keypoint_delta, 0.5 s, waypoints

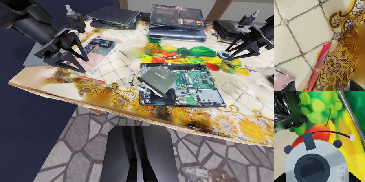R 434 222 328, -32 94 13, 37 -1 93, 60. L -192 189 220, 35 94 3, 12 -1 -99, 57. Base. Camera 295, 0 87 50, 100 0 0

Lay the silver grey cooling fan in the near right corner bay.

R408507351516499481474502471 L500500500500500496499500504 B500500500
